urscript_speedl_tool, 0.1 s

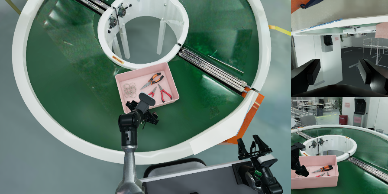R 505 877 38, -22 16 96, -98 -6 -21, 71. L 8 828 171, 29 88 38, -83 3 56, 70. Camera 996, 0 96 27, 100 0 0

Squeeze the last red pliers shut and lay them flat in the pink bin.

speedl(in_tool([0.000, 0.000, 0.000, 0.00, 0.00, 0.00]), a=5) # right
rq_move(0) # right
speedl(in_tool([0.100, -0.050, -0.061, -0.23, 0.18, 0.03]), a=5) # left
rq_move(1) # left
